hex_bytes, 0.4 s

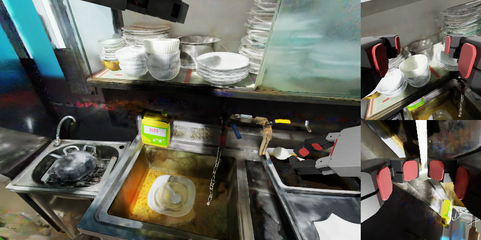R 486 559 510, -29 77 57, -64 29 -71, 2. L -51 13 487, 51 21 83, 79 28 -55, 106. Base. Head 0 35. Camera 876, 0 58 81, 100 0 0

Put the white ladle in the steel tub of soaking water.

8A784F8F77FB807802FFF800800800800800800000800800800800800
